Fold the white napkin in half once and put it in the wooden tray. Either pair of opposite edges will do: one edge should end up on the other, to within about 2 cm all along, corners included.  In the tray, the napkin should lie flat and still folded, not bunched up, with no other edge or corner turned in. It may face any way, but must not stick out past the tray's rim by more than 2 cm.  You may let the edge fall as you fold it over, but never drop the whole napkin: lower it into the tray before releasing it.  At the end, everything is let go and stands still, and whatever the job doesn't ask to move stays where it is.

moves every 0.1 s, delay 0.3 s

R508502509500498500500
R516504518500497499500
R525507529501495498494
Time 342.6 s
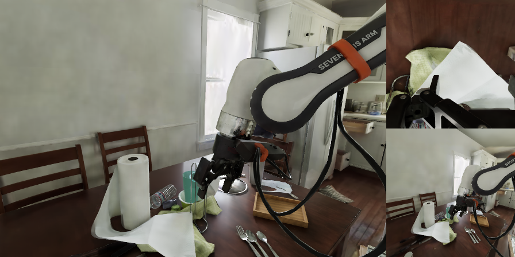C513 R514576368476597501425482437085e632469325

R532509535501494498494
R536509538501493498500
R538509538501492497500
R538507538501492497500
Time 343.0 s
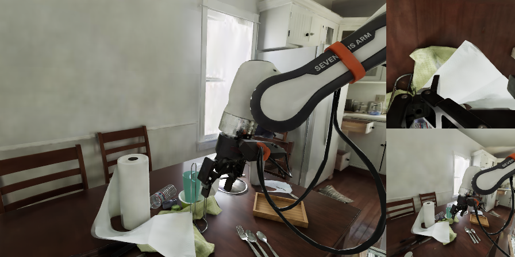C513 R518577373476597501426482435081e632468326

R539507537502492497500
R530504527502494498500
R531505527502494497493
R532505528502493497493
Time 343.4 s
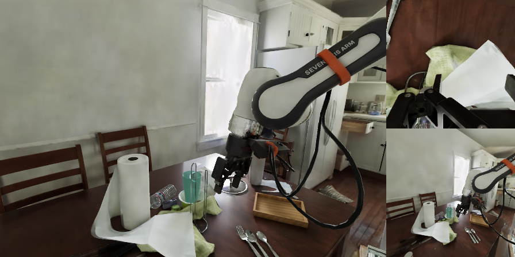C513 R528580386478597499431483429079e633468328

R536506533502492497495
R530505527502494497500
R531506528501494497500
R532507529501493496500
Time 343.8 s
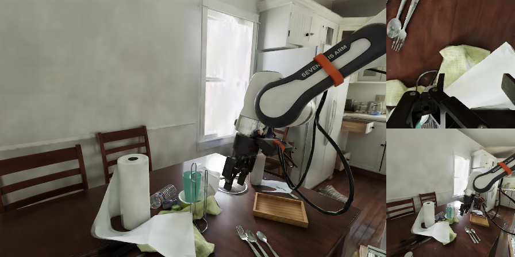C513 R535582394479598499435485426072e634468329

R535509534501492496500
R529507528501494496500
R529507530501494496493
R529506532501493496493
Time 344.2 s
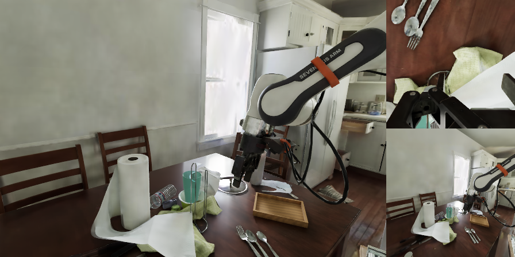C513 R543584402480598498439486422072e634468330

R532506537501492496495
R526504531501494497500
R527505532501494496500
R528506534501493496500
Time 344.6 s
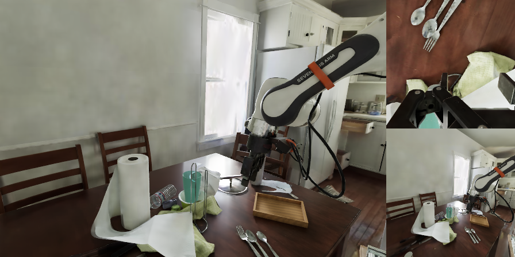C513 R551587410482598498443488419065e633468333

R532506538501492496500
R526505531501493496500
R528505533500493496492
R529505534500493496492
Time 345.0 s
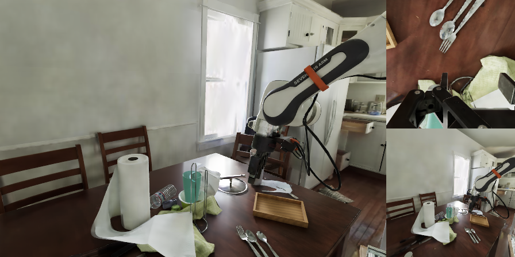C513 R558589419483599498447490416065e631468336

R533506538501492496495
R527505531501494496500
R528505532500494496500
R528506534500493496500
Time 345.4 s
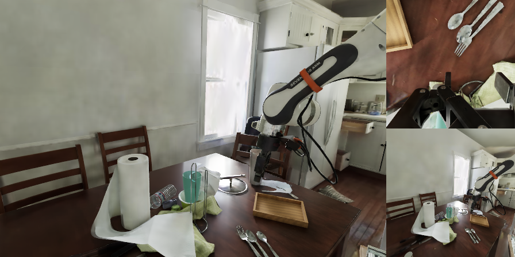C513 R565591427485599498452491413057e629468340

R532506539500492496500
R527505532500494496500
R527505533500494496492
R528506533500493496492
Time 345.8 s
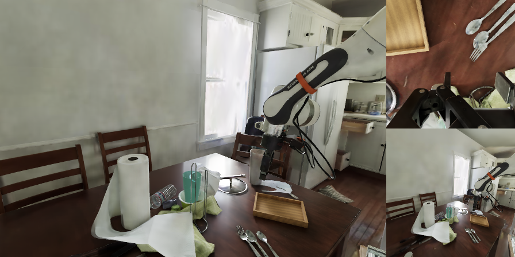C513 R573593436487599498456493410058e626469344

R531506537500492497495
R525505530500494497500
R526505532499494498500
R526506533499494498500
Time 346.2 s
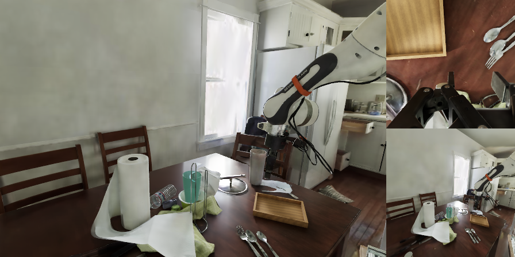C513 R580595444490599499462495408049e623470349

R529506538499493498500
R522505531499495499500
R523506532499495499492
R524506533499494499492
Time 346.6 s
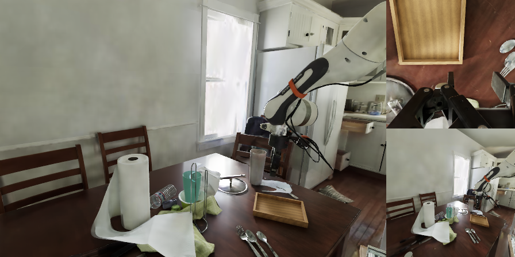C513 R587597452492600499466496406050e620471354

R528507537499493499495
R522505531499495499500
R523506532499494499500
R524506534500494499500
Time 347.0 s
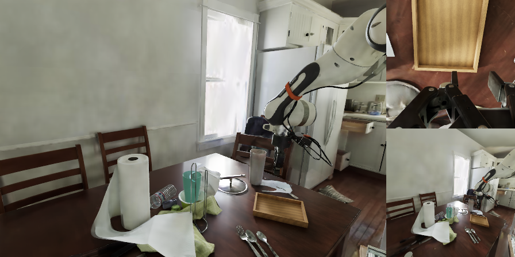C513 R595599460494600499471497404042e617473360

R527507538500493499500
R522505531499495499500
R524506532499495499492
R524506535499494499492
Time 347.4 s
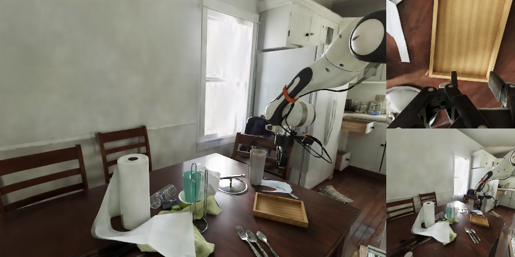C513 R603601470496600500477499403043e614477367

R527507539500493500495
R521505532499495500500
R520506530499495500500
R516505528499495500500
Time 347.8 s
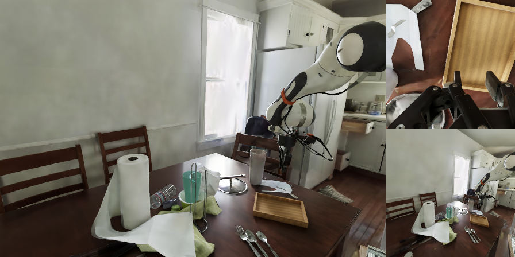C513 R611603478499600500482500402035e612480374

R514504527499495501500
R513504525500496501500
R511503522500496501500
R507502517499497502500
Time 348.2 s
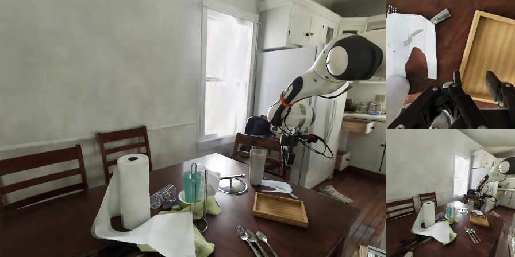C513 R617605486501600500487500401035e612484380

R504501514499498502495
R503500513499498502495
R504500512
R504500512
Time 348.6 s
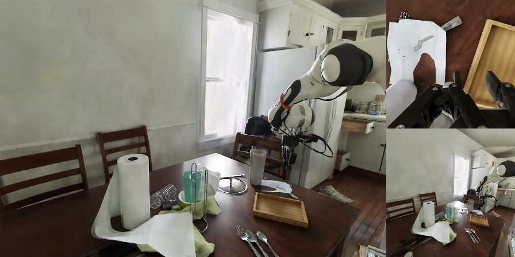C513 R621606490502600500490500401034e612487384

R504500512500498502500
R503500511500498502500
R501500508
R499499506
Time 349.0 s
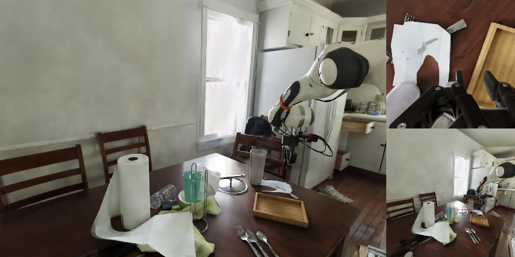C513 R623607492502600500491500400030e612489386

R498499505
R498498505
R498498504
R498498504
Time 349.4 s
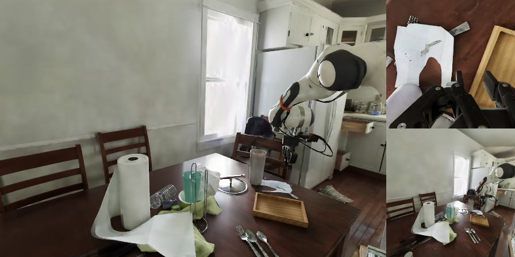C513 R624607494503600500492500400030e612489387

R498498504
R498498504
R498498504
R498498504
R498498504
R499498503
R500499502
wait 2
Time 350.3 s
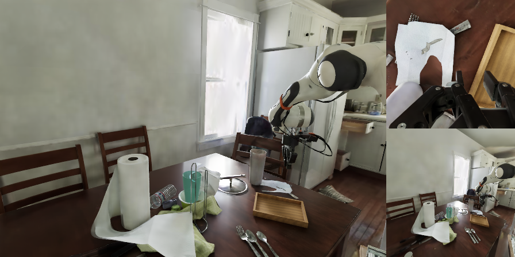C513 R623607494501600500492500400030e612490387

hold
hold
hold
hold
hold
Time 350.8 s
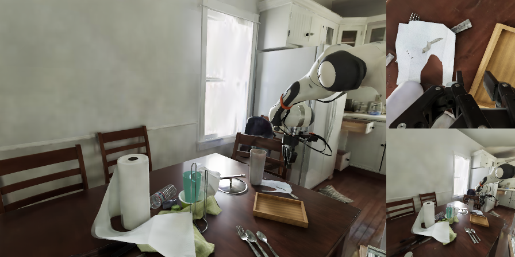C513 R623607495500600500492500400030e613490387

R497509503500500502500
R493519506500500504500
R489531510500501507500
R487541513501501508500
R490539515502501506500
R490541517503501506500
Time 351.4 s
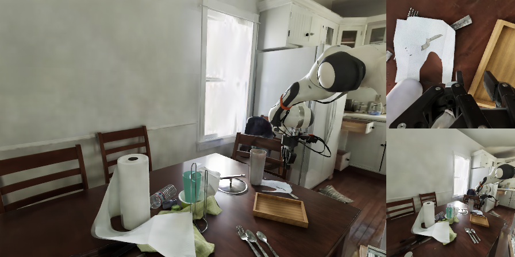C513 R621610495496600499492499400030e613492389

R488542519503501507500
R488537518503501506500
R489539518503501506500
R491538518504501506500
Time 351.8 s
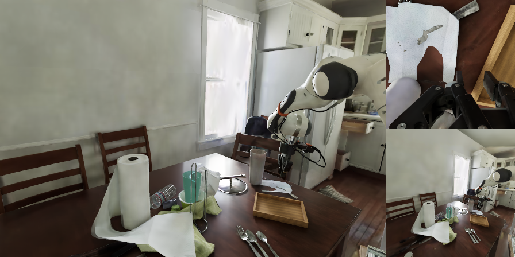C513 R616622497487599498491497400030e614498395

R493530515504501504500
R497528512503501502500
R499524510
R500521508
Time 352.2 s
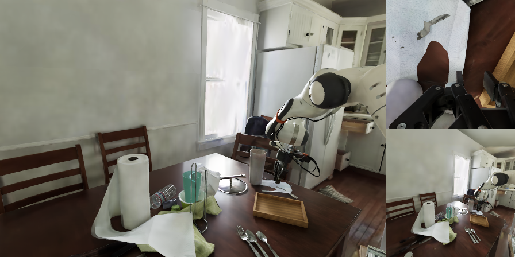C513 R613632500480598499490497401030e615504400

R500515507503500499500
R501514506503500498500
R502512506503500498500
R502512505
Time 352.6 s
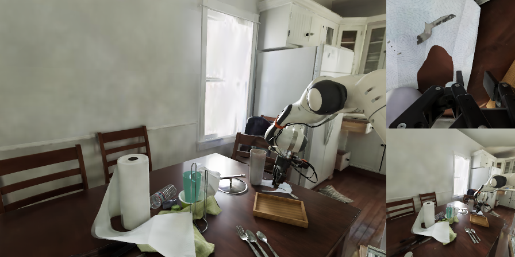C513 R612639501478598499490497401030e616509403

R502511505
R502511504
R502511504
R502511504
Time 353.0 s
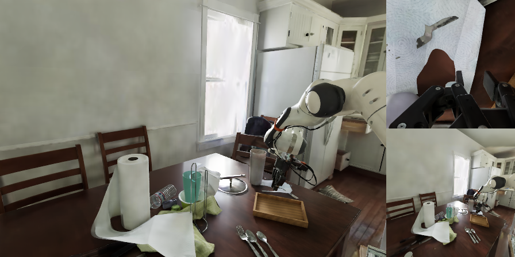C513 R612642502478598500490497401030e616511405

R502509504
R502506504
R502504504
R502502504
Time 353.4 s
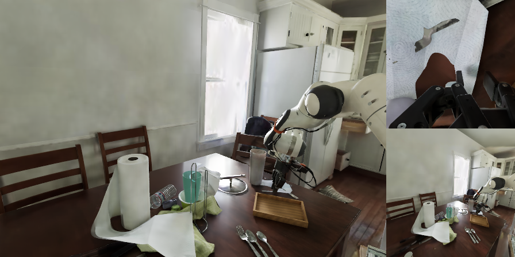C513 R612645502478598500490497401030e616513405

R501502503
R501501501
hold
hold
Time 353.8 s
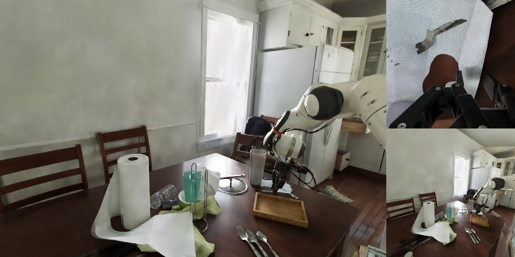C513 R612646503479598501490499401030e616513406

hold
R501500499500500500471
R500500499500500500471
R500500499500500500474
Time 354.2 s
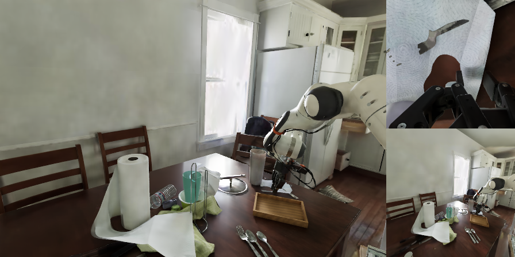C513 R612646503479598502490500401030e616513406

R500501498500500500482
R501505496499500500490
R501505496499500500490
R501503497499500500491
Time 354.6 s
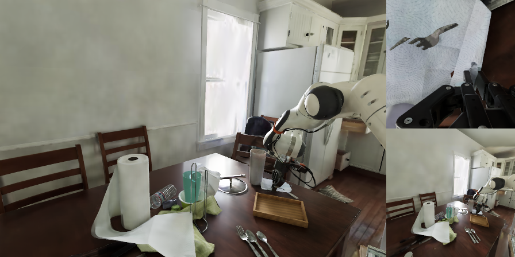C513 R612645504479598503490500401010e616513406

R501503497
R501503497
R501503497
R501503497
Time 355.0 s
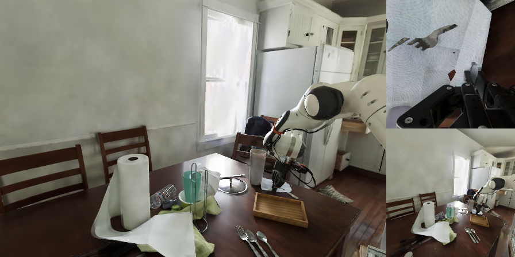C513 R612645503479598502490500401009e616513406

R501502497
R501502497
R501502497
R501502497
R501502497
R501502498
R501502498
R500501498
R500501498
R500501498
R500501498
R500501498
R500501498
R503491502
R505482505
R507469511
R509457516
R509444521
R509435522
R506427515
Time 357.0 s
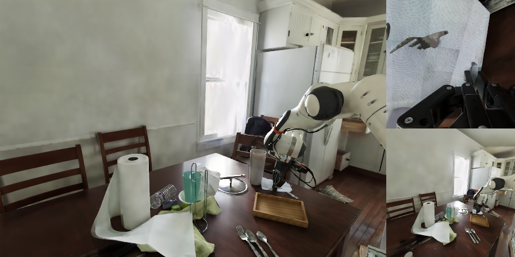C513 R613643505478598502490500401009e617513406

R504423507
R498424491
R494426478499502498491
R490444462498503498491
